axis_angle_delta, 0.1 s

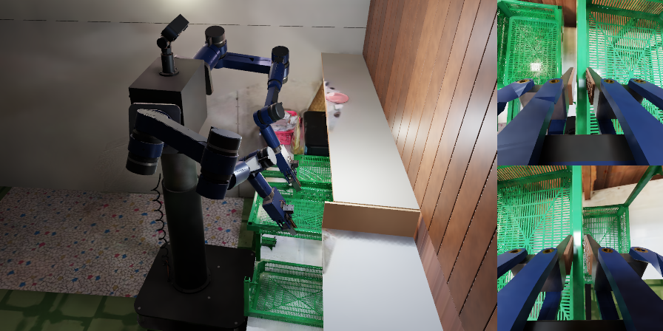R 445 -219 297, 49 12 -86, 2 -99 -13, 14. L 441 33 300, 50 -9 -86, 3 -99 12, 14. Base. Camera 492 -1389 1366, -14 81 -56, 98 18 0

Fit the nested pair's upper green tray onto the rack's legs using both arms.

right position: 0.0 0.0 0.0; rotation: -0.45 0.09 0.89 0.1; gripper: 0.0
left position: 0.0 0.0 0.0; rotation: 0.62 0.03 -0.78 0.1; gripper: 0.0
base: 0.0 -1.0 -0.1
